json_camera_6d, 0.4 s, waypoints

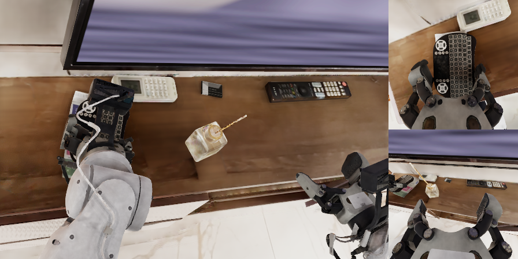R 235 61 836, -46 -76 46, 85 -24 47, 120. L -177 10 838, -25 -34 91, 91 25 34, 100. Camera 835, 35 -39 -85
{"right": {"position": [0.235, 0.061, 0.836], "rotation": [0.249, -0.605, -0.756, 0.851, -0.236, 0.469], "gripper": 0.120}, "left": {"position": [-0.177, 0.010, 0.838], "rotation": [0.340, -0.907, -0.247, 0.906, 0.246, 0.344], "gripper": 0.100}}

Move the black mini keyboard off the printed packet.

{"right": {"position": [0.235, 0.061, 0.836], "rotation": [0.249, -0.605, -0.756, 0.851, -0.236, 0.469], "gripper": 0.120}, "left": {"position": [-0.265, 0.008, 0.806], "rotation": [0.298, -0.917, -0.263, 0.910, 0.190, 0.368], "gripper": 0.059}}
